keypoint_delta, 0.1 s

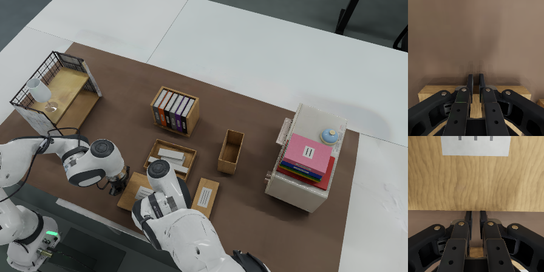R -126 1164 357, 2 100 -2, 32 1 95, 12. L -334 1165 431, -3 100 0, 33 1 95, 11. Camera 1189, 0 87 50, 100 0 0

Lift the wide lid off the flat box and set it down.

R498507501496502510493500501 L499508499510500506508501497
